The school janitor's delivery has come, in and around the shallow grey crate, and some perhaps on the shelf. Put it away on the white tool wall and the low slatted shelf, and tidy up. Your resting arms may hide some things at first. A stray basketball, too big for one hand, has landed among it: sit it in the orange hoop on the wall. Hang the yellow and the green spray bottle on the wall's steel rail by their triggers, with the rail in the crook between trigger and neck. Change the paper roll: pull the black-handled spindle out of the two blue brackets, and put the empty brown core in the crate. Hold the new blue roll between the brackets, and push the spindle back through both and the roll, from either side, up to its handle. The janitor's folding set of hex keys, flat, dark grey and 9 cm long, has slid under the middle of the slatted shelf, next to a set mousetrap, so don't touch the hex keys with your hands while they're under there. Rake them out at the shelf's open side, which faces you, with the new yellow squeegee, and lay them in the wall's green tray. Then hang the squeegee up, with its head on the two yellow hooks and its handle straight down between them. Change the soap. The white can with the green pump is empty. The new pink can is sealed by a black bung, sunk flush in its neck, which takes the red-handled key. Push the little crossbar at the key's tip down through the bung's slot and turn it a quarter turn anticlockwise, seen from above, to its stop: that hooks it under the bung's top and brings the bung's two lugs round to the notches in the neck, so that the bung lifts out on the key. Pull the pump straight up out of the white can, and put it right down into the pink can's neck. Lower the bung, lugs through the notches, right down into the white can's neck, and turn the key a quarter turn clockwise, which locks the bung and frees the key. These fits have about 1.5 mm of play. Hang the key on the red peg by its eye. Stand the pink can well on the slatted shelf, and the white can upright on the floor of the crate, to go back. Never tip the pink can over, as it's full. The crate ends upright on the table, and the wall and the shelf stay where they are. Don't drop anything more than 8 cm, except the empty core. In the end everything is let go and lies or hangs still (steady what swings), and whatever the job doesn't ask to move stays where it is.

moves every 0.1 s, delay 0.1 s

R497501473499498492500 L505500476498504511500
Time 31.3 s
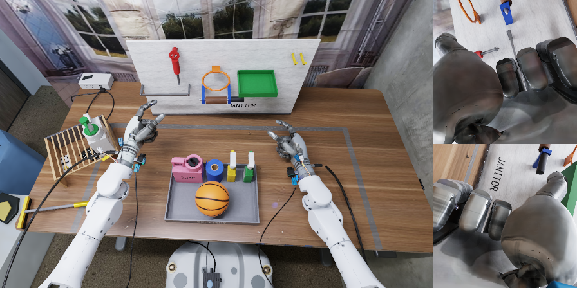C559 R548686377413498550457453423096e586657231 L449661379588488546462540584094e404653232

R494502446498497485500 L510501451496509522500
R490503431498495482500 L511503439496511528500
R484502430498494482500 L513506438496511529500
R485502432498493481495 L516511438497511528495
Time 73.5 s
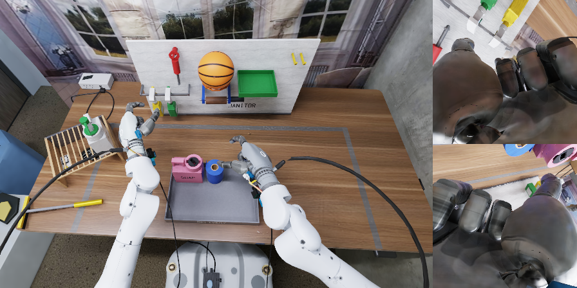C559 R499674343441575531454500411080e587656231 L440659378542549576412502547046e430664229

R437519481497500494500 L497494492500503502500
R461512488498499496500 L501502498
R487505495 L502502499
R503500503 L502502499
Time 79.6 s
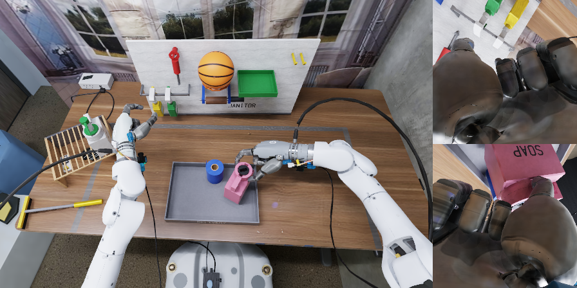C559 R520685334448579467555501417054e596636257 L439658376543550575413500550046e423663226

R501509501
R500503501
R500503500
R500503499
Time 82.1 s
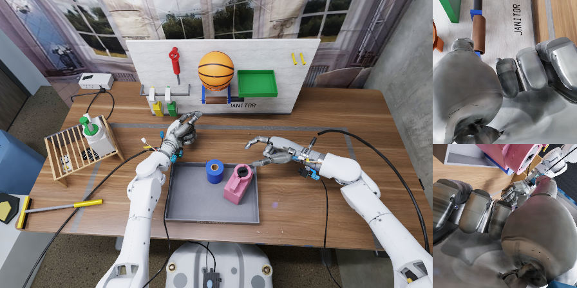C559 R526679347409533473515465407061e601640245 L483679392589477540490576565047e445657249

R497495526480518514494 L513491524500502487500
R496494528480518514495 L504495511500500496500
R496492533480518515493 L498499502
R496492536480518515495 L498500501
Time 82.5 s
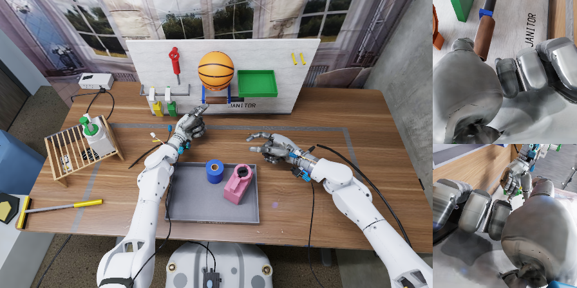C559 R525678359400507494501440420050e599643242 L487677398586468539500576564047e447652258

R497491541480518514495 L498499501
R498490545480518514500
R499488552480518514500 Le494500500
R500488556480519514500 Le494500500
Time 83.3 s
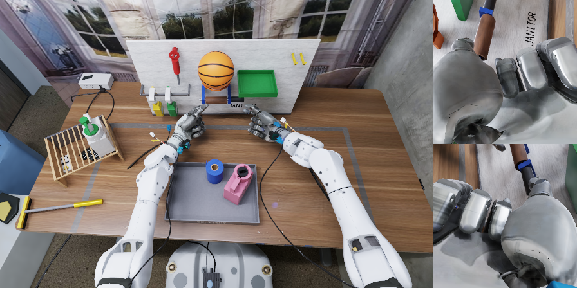C559 R523673397412483545500406465045e581645260 L486677398586468539499576565047e446652258

R505500504
R501499502
R500497502
R500497502
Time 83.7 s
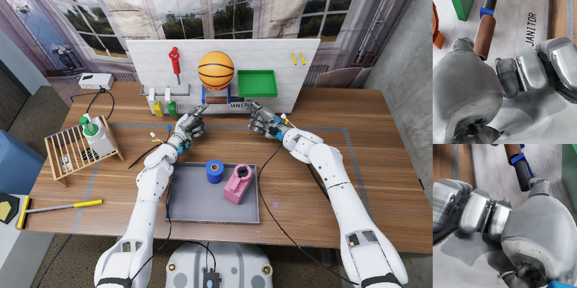C559 R524674397413484546500406466045e579644262 L487677398586468539500576564047e445652258

R500497502
R501498501
hold
hold
hold
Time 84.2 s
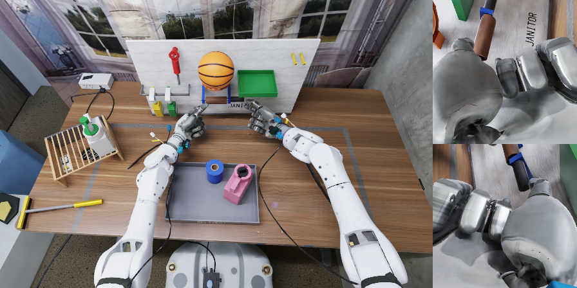C559 R524674398413483546500406466044e578644262 L486677398586468539500576564047e446651259

hold
R489496505 L511495505
R477492509 L521489510
R472491511 L528485512
R476495511 L527485511
R488499507 L517492506
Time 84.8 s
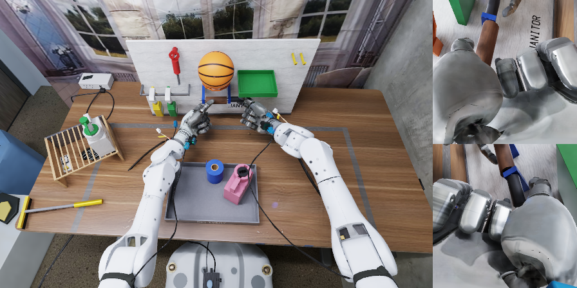C559 R516671401413482546501406465044e575643265 L493674401586468540499577564047e448650261

R496501502 L508495502
R502502500499500500460 L502499501500500500460
R501502500499500500460 L502499501500500500460
R500500500500500500487 L500500500500500500477
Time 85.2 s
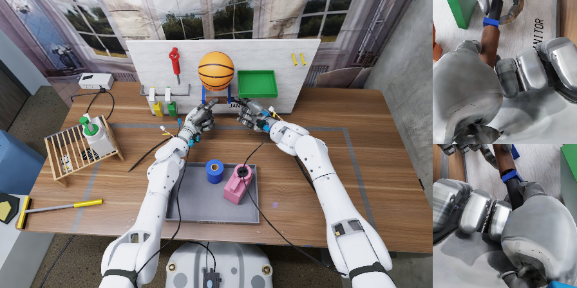C559 R514670403413482546501406465013e572642267 L496672403586468539499576565026e450648263

R500500500500500500490 L500500500500500500477
R500500500500500500490 L500500500500500500477
R500500500500500500490
R509500500
R518500500
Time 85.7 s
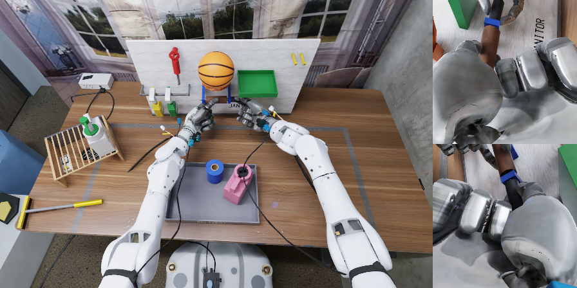C559 R514670403413482546501406466013e573641267 L496672403586468539499576565026e450648263

R527500501
R528501501
R528501501
R528501501
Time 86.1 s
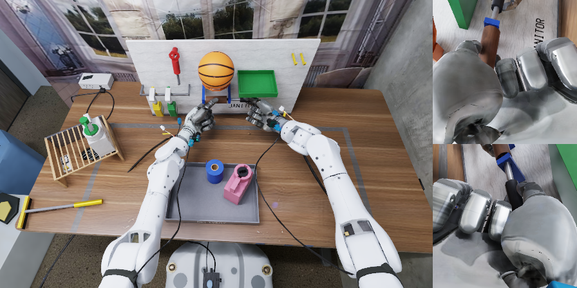C559 R524670403413482546501406465013e577640266 L496672403586468539499576565026e450648263

R529500502
R529500501
R529500501
R529501501
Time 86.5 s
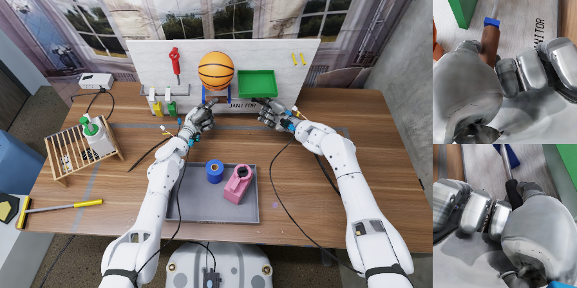C559 R536670403413482546501406465013e582638266 L496672403586468539499576565026e450648263

R529501501
R529501501
R517500501
R506500501
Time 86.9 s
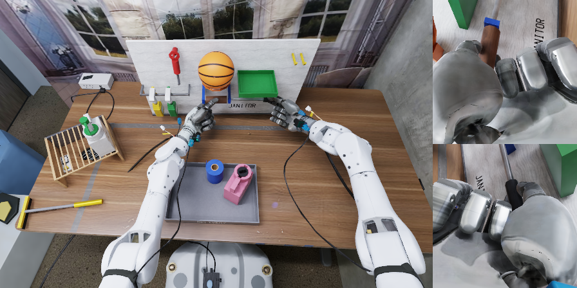C559 R547670403413482547501406465013e585635267 L496672403586468539499576565026e450649262

hold
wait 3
L500500485
L501500470
L500503459504504507490
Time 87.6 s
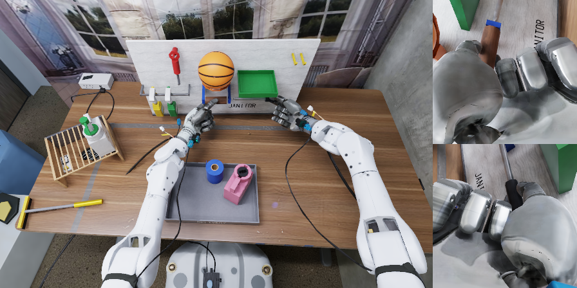C559 R546670403413482546501406466013e585635267 L495672398586468540499576565026e448652257

L499504455507507513490
L493504451510510522490
L492504447513512527490e456516462
L492503443514512529490
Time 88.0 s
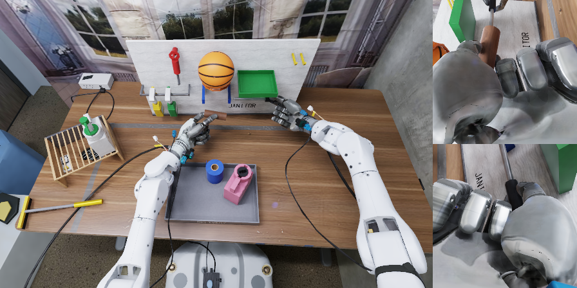C559 R546670403413482546501406466013e585635267 L493672379596488525489565575026e439660241

L495503439514512529490
L498503435513512529490
L497503434513511530490
L498505433512510530490
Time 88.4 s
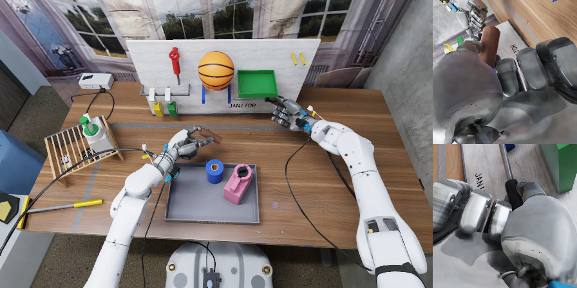C559 R546670403413482546501406466012e585635267 L490673356596525512479541589026e421662225

L499508432512510530490
L499514436511510529490
L499518440509509529490e456475469
L499523451507508527490e463475480
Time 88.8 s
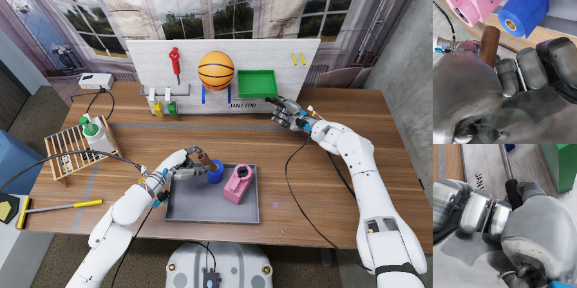C559 R546670403413482546501406466012e585635267 L488676335581557509477518596026e407657212

L501525459506508524490
L500531471504507522490
L500536479504506522490
L500540488502505516490
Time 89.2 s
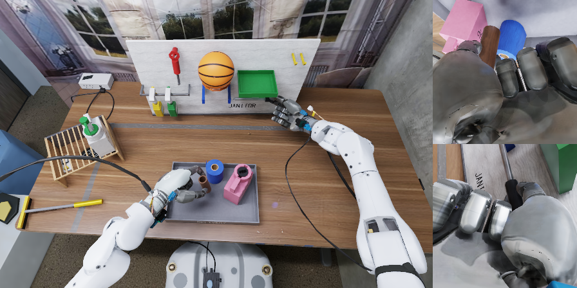C559 R546670403413482546501406466012e585635267 L486689321554584510483500598026e396650208

L503541493501503508490
L501534497500501504490
L502526497
L502512500
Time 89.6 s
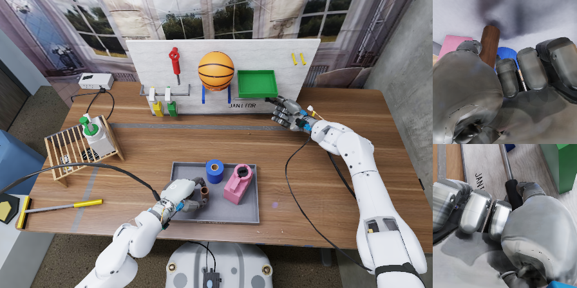C559 R546670403413482546501406466012e585635267 L486702319548587509485498599026e396650209

L501504500
hold
L502499500
hold
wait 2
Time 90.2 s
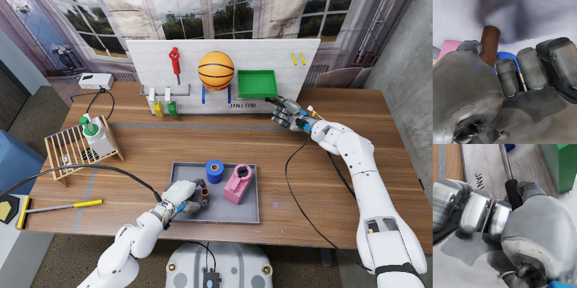C559 R546670403413482546501406466012e585635267 L486704319548588509485498599026e396650209

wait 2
L500500500500500500529
L500500500500500500529
L500500500500500500522
hold
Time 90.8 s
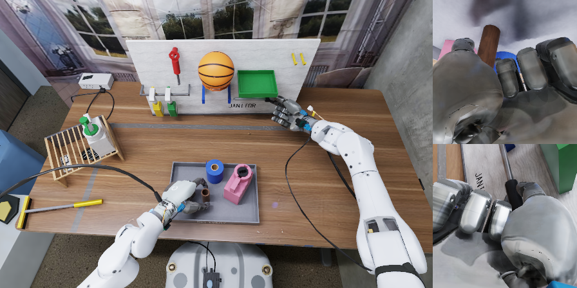C559 R546670403413482546501406466012e585635267 L486704319548587509485498599048e396650209

hold
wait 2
L492486498
L485472497
L483468499504499501508
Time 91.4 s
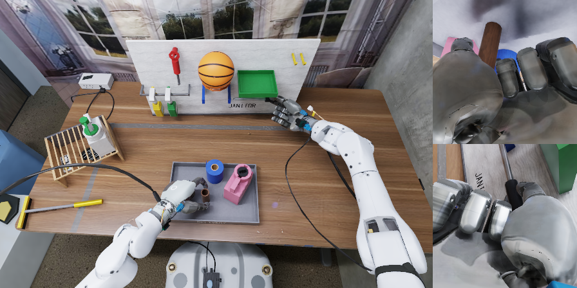C559 R546670403413482546501406466012e585635267 L486700319548587508486498599049e395649208

L487471499508499501508
L495476502508498501516
L500479508507498501514
L505482517504498499518
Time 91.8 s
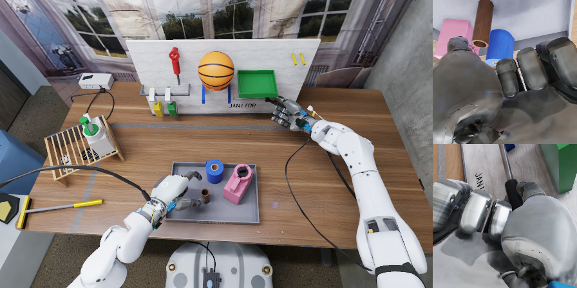C559 R546670403413482546501406466012e585635267 L482689320547586518484488598064e392646206

L508485524501498499514
L508492530497497499511
L509498532495498498506
L509512536492498498500
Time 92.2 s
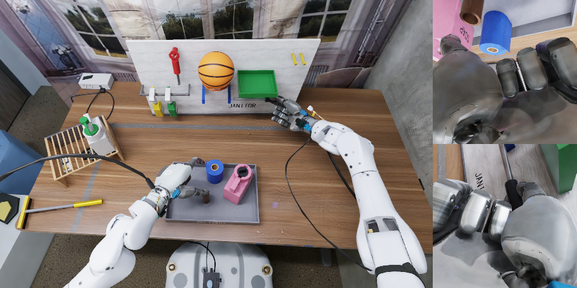C559 R546670403413482546501406466012e585635267 L485685330548586518480491598084e397650215

L508524540490498498500
L505516526493498498500
L502504511
hold
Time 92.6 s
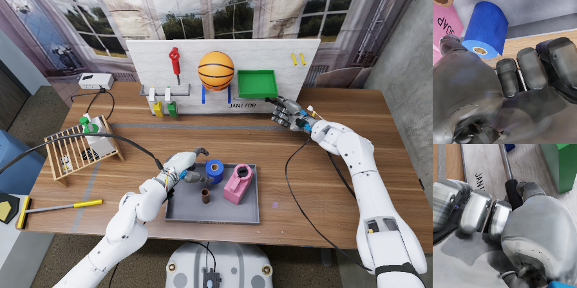C559 R546670403413482546501406466012e585635267 L487691340549586511478500598084e402654225

hold
hold
hold
L505511501500498500500
L511521501500496500500
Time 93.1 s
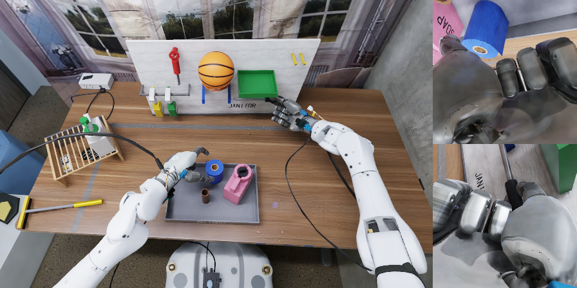C559 R546670403413482546501406466012e585635267 L488692341549586512477500597084e404655225

L515526500
L515524501
L508513502
L503504500
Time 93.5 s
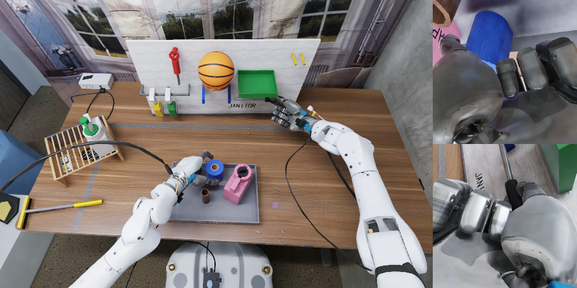C559 R546670403413482546501406466012e585635267 L492700341549586512475501597084e408657225

L500499501501500501460
L500499501500500501460
L500500500500500500460
L500499500500500500460
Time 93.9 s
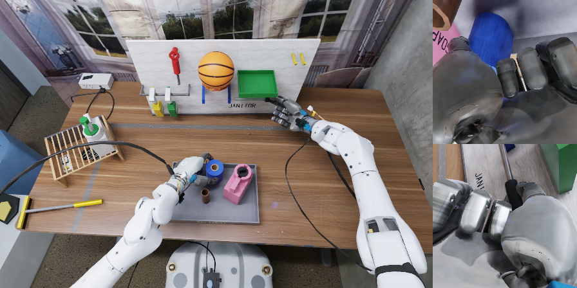C559 R546670403413482546501406466012e585635267 L493700341548587512475500597060e409657226

L500500500500500500460
L500500500500500500460
L500493500
L500485500
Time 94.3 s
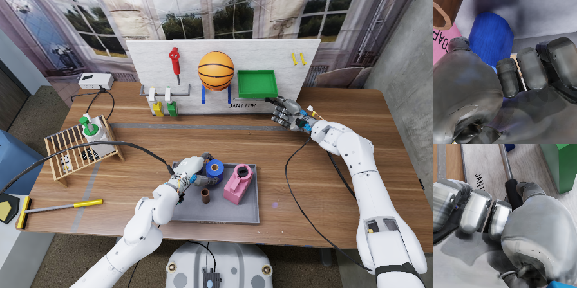C559 R546670403413482546501406466012e585635267 L493700341549587512475501597060e408657226

L499480501
L498479502
L498486503
L498494502
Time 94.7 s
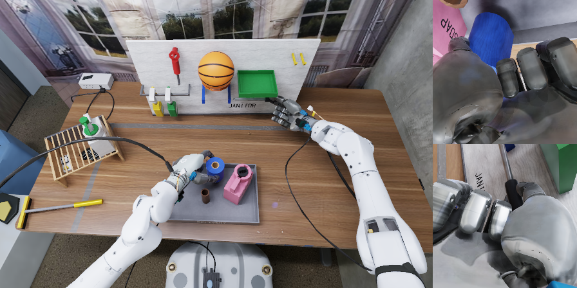C559 R546670403413482546501406466012e585635267 L493694341549586512475501597060e408657227

L498499501
L498499501
L498499501
L498499501
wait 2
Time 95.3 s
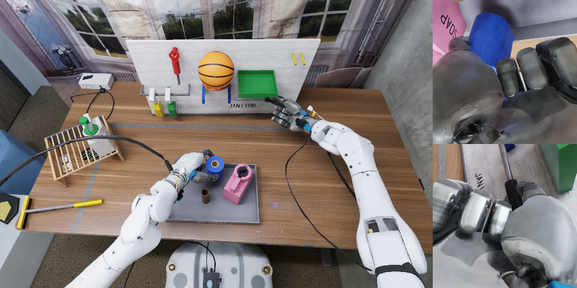C559 R546670403413482546501406466012e585635267 L493693341549586512475501597060e408657227

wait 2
L497488507498494488490
L495475514495488476490
L494474522493486472490
L494478526492487472490
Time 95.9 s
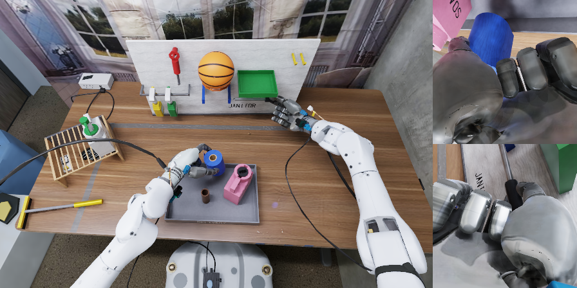C559 R546670403413482546501406466012e585635267 L492685346568572514465515593060e413659225

L496482530491488472490
L497483532490488471490
L499485532489488471490
L499486532489489471490
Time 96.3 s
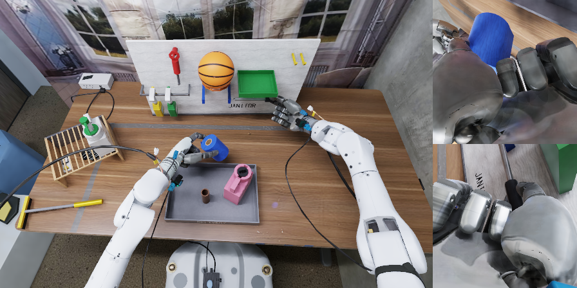C559 R546670403413482546501406466012e585635267 L492679358589543518463543582060e426663226

L501489529489490471490
L501490528489490471490
L502491525488490470490
L502492524488490470490
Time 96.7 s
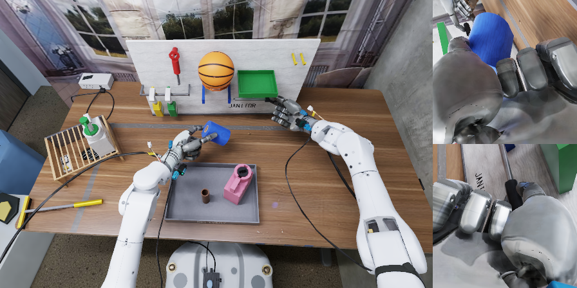C559 R546670403413482546501406466012e585635267 L492674368596508526476569568060e440664231

L502493521488489471490
L502494518488489471490
L503495523491492477490e518493515
L502497530493494484490e505492524
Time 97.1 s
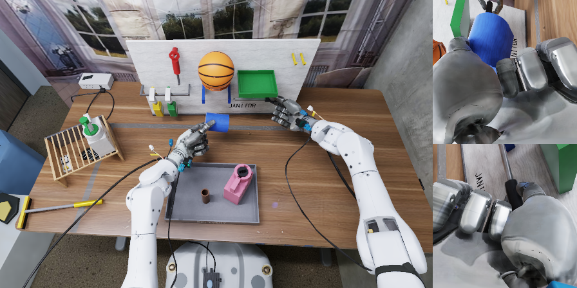C559 R546670403413482546501406466012e585635267 L493672375590480539495584555060e451663235

L499498535497497494490
L499498536
L501497523
L500497509
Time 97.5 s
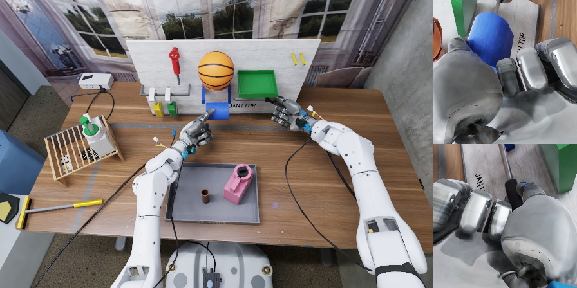C559 R546670403413482546501406466012e585635267 L493672388586474544500586551060e452659245

hold
hold
hold
R499500500 L500501503
R498499500 L500501506
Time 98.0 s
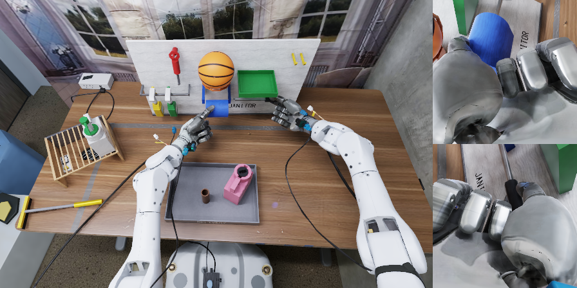C559 R546670403413482546501406466012e585635267 L493672389586474544500586551060e452658247

R498499500500499499491 L499500508
R498499500 L500499506
L500499505e490498506
L500499506e489498507
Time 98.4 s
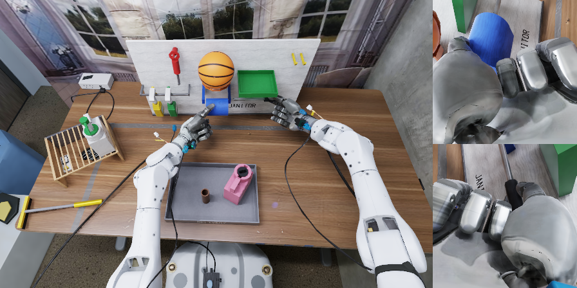C559 R545670403413483546501406466012e585635267 L493671392586473544501586551060e451657250

L500502507
L501500505
L502499505
L502499507
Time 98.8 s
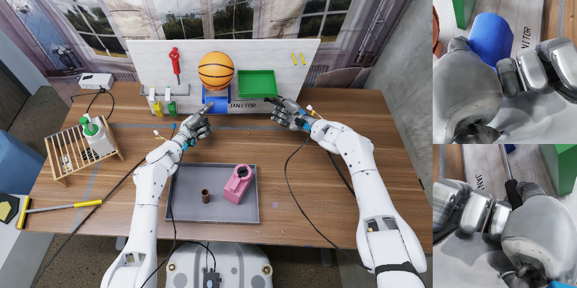C559 R546670403413483546501406466012e585635267 L492672394586474544500586551060e448656252

L501499508
L501499506
L500499505500501500490e493496507
L500500506e492495508
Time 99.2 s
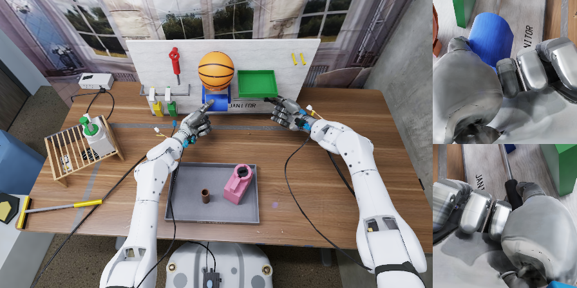C559 R546670403413483546501406466012e585635267 L493672396586473543501586551060e448654255

L500500508
L501500505
L502499505
L501500506
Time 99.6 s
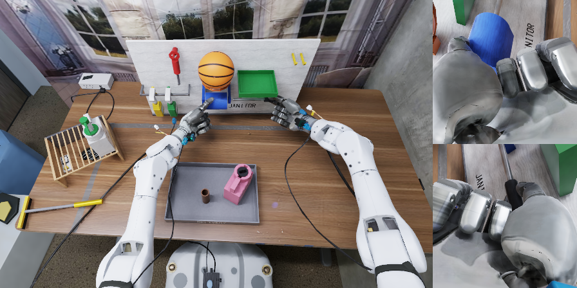C559 R546670403413483546501406466012e585635267 L492672399586474543501586550060e446653257

L501499508
L501499506
L501499503
hold
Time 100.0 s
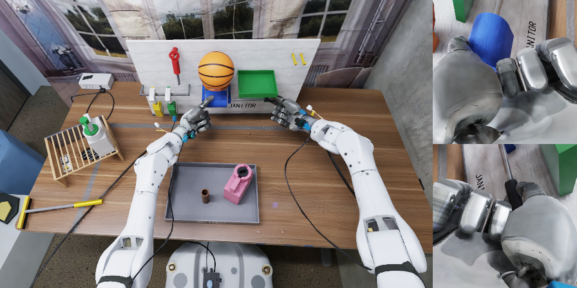C559 R546670403413483546501406466012e585635267 L492672401586474543501586551060e446651260

hold
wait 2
R497499500
R494499501
R492499500
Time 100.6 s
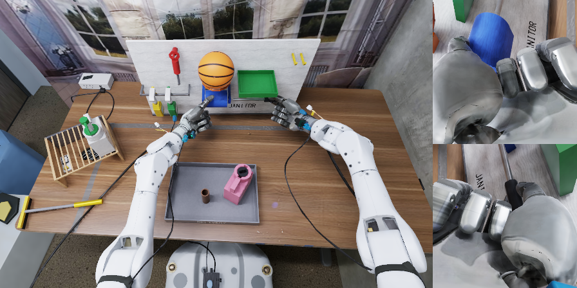C559 R545670403413483546500406466012e585635267 L492672401586474543501586551060e446651260

R492499500
R492499500
R492499500
R491498500
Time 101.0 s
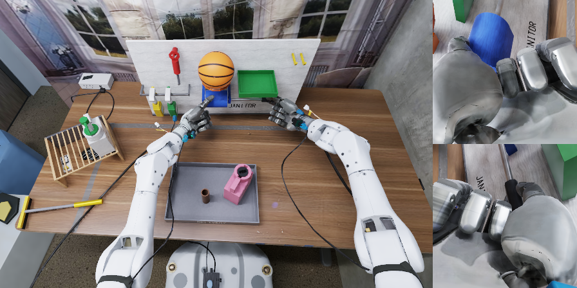C559 R543670403413483546500406466012e584635267 L493672401586474543501586551060e446651260

R491499500
R490499499
R490500499
R491500500
